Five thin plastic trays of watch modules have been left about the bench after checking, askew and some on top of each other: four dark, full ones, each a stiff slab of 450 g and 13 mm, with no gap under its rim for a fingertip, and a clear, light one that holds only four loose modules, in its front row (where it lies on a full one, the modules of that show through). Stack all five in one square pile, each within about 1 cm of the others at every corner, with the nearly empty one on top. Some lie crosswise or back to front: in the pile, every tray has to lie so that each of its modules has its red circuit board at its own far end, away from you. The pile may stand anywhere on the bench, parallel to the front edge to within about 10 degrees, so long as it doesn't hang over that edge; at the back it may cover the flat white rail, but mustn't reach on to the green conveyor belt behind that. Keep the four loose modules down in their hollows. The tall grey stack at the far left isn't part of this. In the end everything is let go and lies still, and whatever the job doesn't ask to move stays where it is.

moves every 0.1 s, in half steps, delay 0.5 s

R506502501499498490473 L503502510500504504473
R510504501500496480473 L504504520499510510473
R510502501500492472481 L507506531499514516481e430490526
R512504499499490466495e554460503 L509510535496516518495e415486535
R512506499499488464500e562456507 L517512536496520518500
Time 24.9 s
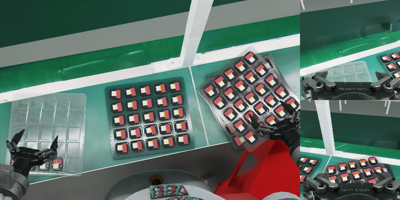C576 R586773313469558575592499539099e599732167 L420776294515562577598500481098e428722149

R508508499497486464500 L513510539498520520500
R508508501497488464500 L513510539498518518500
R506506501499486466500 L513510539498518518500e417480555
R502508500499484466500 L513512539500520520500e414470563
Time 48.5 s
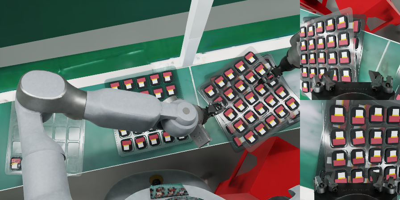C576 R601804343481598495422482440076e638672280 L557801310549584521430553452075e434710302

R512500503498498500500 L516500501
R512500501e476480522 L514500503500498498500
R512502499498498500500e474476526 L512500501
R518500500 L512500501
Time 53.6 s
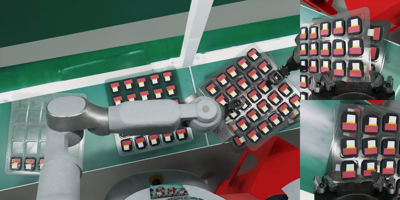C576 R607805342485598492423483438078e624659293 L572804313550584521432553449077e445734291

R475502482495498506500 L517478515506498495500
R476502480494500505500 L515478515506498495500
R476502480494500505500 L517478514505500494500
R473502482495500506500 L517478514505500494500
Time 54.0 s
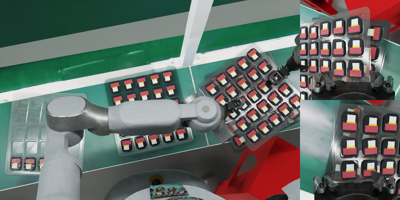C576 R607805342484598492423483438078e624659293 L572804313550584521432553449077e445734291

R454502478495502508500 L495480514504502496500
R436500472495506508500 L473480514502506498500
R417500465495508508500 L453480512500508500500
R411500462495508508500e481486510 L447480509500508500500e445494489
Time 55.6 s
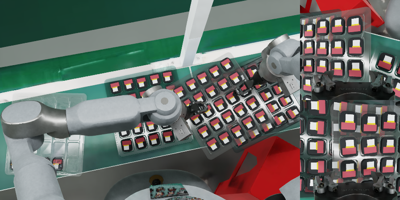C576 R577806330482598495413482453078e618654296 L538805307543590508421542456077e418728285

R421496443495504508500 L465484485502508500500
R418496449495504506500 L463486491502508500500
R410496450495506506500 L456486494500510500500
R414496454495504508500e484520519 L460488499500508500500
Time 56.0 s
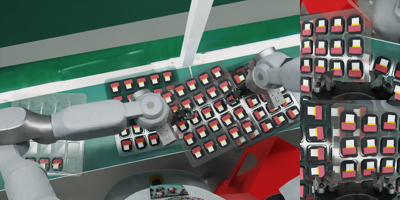C576 R566806322482598497411482459078e616654297 L527806301539592504417538460077e409726281

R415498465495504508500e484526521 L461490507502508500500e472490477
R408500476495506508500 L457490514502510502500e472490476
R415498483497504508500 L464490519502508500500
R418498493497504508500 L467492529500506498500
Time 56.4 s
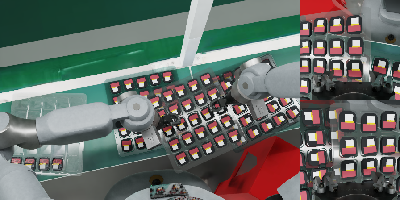C576 R554806316481598498408482465078e613656301 L514806298535594500413533464077e401722276

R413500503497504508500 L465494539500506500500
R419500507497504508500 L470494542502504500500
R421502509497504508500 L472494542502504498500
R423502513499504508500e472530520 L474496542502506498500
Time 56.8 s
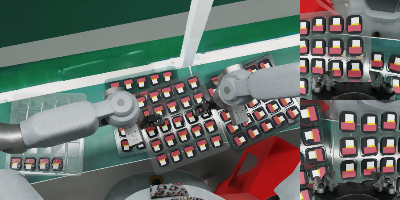C576 R542807313481598498406481470078e607660305 L501808298530595497409528469077e395719272

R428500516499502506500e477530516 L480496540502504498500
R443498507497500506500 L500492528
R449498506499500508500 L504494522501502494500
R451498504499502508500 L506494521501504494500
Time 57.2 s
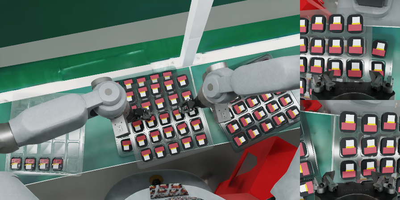C576 R532809316480598498405481475079e601663310 L489809304526596494407523472077e392716270

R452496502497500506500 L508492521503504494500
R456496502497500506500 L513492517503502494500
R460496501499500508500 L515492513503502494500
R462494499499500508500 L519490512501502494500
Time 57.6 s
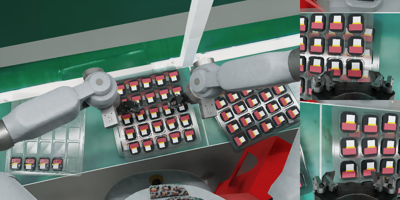C576 R525810320480598499405481477079e596667313 L482811310523597493406521474077e390714269

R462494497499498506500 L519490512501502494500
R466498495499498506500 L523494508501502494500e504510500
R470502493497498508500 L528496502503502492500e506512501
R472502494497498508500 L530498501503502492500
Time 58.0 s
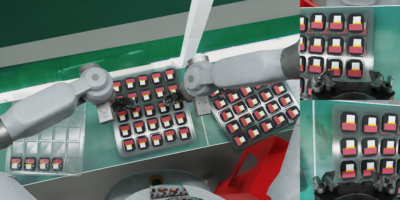C576 R521811322480598499404481479079e594669314 L478812312522597493405520475077e390713269

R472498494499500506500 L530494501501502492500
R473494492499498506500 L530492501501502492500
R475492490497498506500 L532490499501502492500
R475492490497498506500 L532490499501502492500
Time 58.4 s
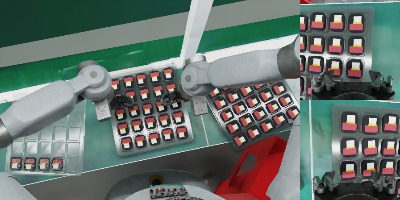C576 R520813322480598499404481479079e592670314 L477814314521597493405519476077e390714269

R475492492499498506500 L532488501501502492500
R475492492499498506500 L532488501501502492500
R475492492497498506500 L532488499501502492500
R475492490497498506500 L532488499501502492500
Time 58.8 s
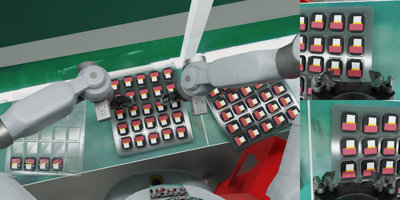C576 R520813322480598500404481479079e592671315 L477814314521597493405519476077e390714269

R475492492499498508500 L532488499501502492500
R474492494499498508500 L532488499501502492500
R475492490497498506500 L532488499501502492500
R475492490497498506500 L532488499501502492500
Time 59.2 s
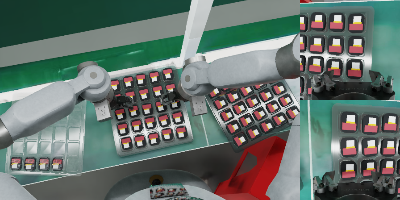C576 R520813322480598499404481480079e592671315 L476814314521597493405519476077e390714269

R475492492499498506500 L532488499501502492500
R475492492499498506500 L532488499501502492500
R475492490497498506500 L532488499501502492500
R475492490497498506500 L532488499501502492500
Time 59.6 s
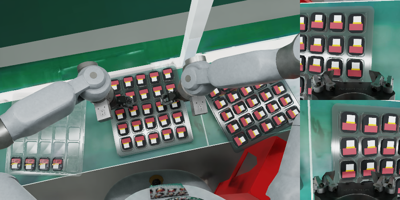C576 R520813322480598500404480479079e592671315 L476814314521597493405519476077e390714269

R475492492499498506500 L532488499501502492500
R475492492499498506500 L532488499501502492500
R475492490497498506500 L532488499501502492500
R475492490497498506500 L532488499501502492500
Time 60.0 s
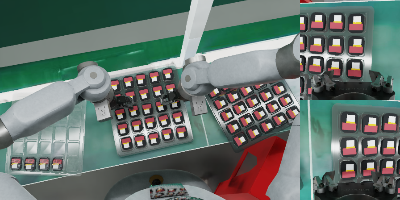C576 R520813322480598500404481479079e592671315 L476814314521597493405519476077e390714269

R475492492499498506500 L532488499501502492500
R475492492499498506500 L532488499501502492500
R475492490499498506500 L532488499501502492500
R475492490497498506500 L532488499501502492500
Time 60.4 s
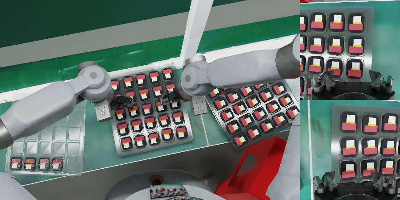C576 R520813322480598500404481480079e592671315 L476814314521597493405519476077e390714269

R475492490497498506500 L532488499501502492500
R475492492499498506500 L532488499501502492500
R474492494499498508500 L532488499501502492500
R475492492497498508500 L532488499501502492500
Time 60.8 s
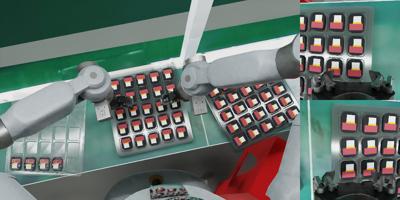C576 R520813323480598500404481480079e592671315 L476814314521597493405519476077e390714269

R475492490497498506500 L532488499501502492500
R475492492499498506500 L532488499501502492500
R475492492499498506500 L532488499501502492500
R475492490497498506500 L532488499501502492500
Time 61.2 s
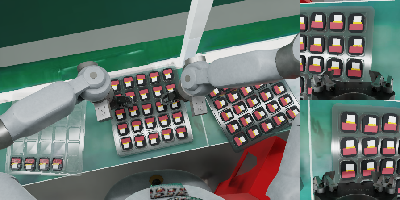C576 R520813323480598500404480479079e592671315 L477814314521597493405519476077e390714269

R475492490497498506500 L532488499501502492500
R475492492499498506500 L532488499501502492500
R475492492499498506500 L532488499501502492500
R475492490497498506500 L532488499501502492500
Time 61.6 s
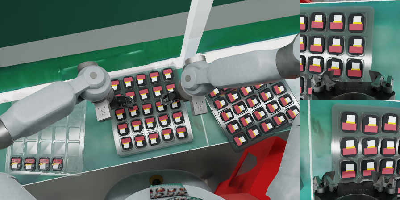C576 R520813323480598500404481479079e592671315 L477814314521597493405519476077e390714269

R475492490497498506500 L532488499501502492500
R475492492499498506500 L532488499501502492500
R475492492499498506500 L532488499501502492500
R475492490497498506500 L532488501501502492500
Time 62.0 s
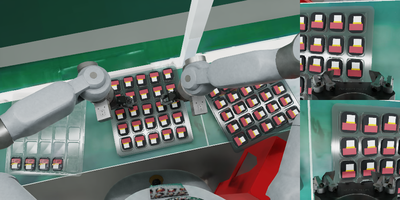C576 R520813323480598500404481480079e592671315 L477814314521597493405519476077e390714269

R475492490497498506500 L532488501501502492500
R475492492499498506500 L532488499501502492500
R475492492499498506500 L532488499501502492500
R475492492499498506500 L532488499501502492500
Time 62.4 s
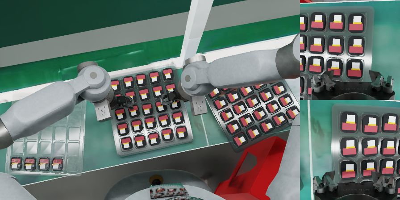C576 R520813323480598500404481480079e592671315 L477814314521597493405519476077e390714269

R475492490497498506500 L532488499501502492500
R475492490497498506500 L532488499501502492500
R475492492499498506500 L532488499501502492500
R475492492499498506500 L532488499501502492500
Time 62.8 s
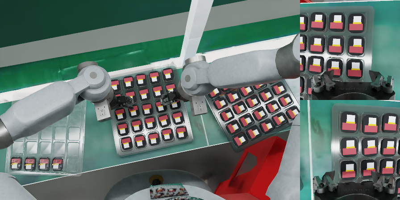C576 R520813323480598500404481480079e592671315 L476814314521597493405519476077e390714269

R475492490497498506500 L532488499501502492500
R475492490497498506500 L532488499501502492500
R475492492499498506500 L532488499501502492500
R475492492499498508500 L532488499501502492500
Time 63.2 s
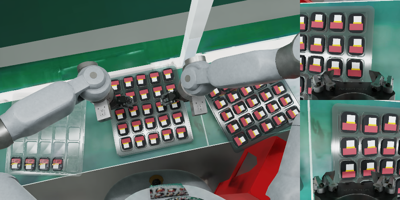C576 R520813323480598500404481480079e592671315 L476814314521597493405519476077e390714269

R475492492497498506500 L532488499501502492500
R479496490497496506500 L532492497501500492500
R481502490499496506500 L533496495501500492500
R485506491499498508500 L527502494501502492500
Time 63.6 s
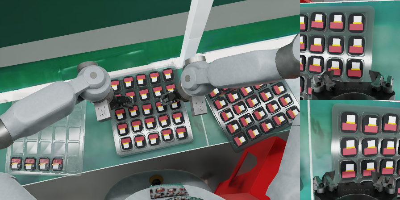C576 R520813323480598500404481480079e592671315 L476814314521597493405519476077e390714269

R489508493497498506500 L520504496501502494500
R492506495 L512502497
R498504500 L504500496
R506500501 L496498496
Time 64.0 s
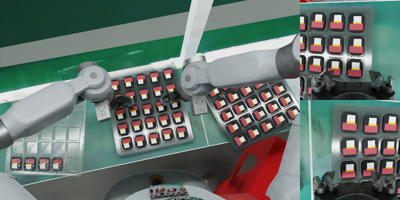C576 R520814322480598500404480479079e592671315 L477815313522597493405520475077e390715269

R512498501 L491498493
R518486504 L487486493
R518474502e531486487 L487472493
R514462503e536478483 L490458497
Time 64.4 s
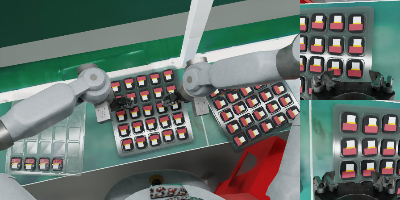C576 R521815322479598499405479478078e593672314 L477816313524597493405521476076e390715268

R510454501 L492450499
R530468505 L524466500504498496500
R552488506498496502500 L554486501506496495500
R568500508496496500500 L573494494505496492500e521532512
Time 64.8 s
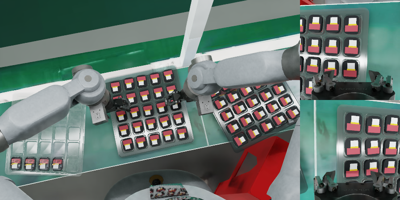C576 R524813323478598499405478478076e597670313 L474814311524597493406522475075e387713266

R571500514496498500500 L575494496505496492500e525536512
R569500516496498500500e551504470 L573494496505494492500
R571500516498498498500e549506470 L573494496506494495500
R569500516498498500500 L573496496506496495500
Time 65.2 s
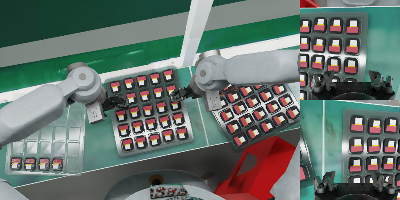C576 R532807323477597497406477476076e605666308 L479808312526596496407524474075e387713265

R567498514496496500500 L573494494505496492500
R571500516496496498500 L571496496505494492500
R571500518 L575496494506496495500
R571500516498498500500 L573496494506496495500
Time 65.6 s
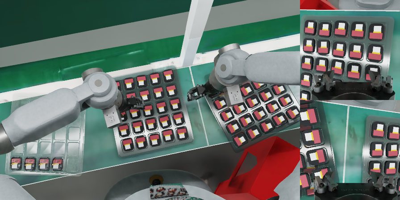C576 R545807326479597494406478474076e613665304 L491807312529596501409528470075e392718268

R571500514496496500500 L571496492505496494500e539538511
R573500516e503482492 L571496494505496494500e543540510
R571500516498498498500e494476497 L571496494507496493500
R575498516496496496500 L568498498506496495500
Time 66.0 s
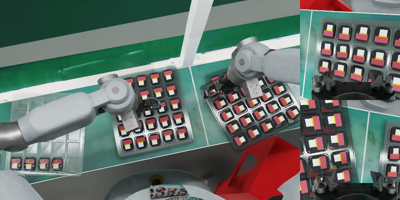C576 R559807328480597491407478471076e619664299 L505806312533594507411534468075e398723272

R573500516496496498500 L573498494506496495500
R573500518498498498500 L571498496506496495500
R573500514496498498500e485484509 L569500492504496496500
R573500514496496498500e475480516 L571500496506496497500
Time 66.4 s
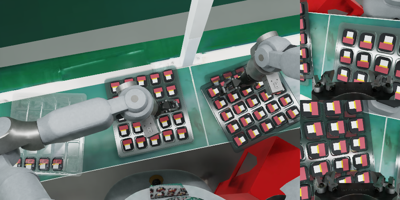C576 R575807330480597487408477468076e623663295 L521805312537592513414539467075e408731276

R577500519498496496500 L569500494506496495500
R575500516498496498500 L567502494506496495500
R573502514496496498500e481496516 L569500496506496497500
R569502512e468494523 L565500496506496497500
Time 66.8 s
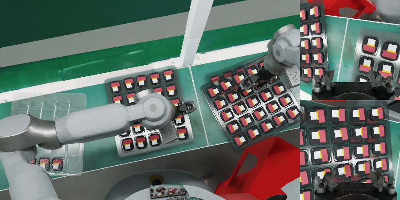C576 R586807332481597484409476467076e623662295 L534805312539590518416543466075e417735279

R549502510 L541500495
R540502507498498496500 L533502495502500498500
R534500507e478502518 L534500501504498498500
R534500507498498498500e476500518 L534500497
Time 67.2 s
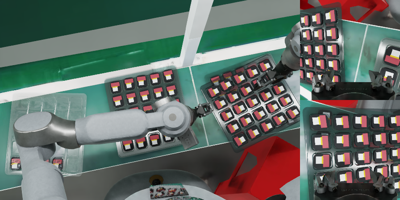C576 R601807335482597481410476464076e620660297 L548805311541588524419548466075e427739282

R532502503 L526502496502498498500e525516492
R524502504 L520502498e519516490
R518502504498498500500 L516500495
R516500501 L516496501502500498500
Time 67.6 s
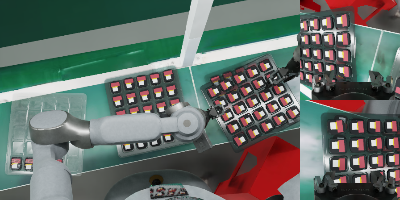C576 R610807337484597480410477463076e616660300 L557804311542586528420550466075e435742283

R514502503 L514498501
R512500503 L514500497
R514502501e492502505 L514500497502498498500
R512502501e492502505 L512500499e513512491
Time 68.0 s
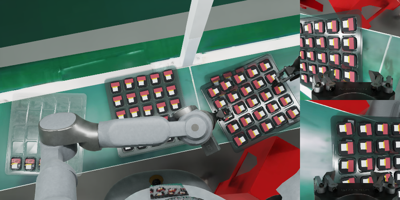C576 R614807338485597479410478462076e615660301 L561805310543586528421551466075e439743282

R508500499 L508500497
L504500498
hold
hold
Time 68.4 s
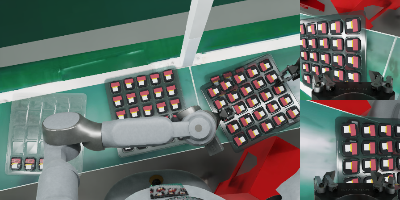C576 R617807338485597479410478462076e614661302 L563804311543585530421552466075e441744282

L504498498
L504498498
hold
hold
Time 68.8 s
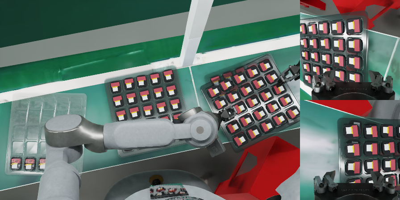C576 R617807338485597479410478462076e613662302 L564804310543585530421552466075e442745281

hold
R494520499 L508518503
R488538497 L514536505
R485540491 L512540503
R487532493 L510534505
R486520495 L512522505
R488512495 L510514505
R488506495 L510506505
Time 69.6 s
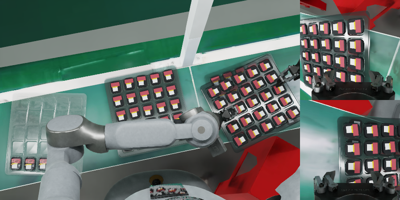C576 R616812338485597479410478462076e613664303 L566809311543585531422552466075e444746280

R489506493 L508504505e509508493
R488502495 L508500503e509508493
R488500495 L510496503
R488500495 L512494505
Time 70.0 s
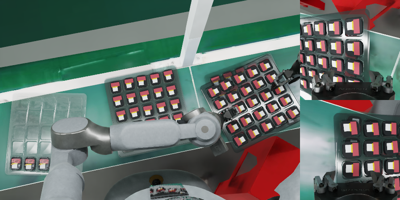C576 R615815337485597479410478462076e613666304 L568812312543585530422552466075e446748279

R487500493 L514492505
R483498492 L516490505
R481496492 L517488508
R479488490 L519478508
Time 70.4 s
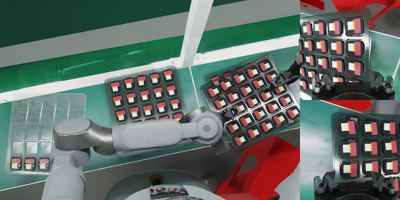C576 R614815336486597479410479461076e613666304 L568813312542585530421551466076e447748279

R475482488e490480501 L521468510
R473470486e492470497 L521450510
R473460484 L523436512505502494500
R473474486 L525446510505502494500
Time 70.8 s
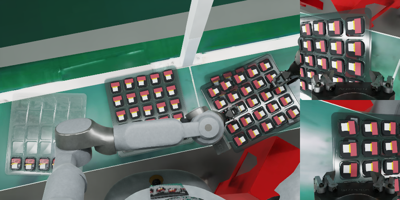C576 R614815337487597480410480461077e612665304 L568813312541586530421550465077e448748279

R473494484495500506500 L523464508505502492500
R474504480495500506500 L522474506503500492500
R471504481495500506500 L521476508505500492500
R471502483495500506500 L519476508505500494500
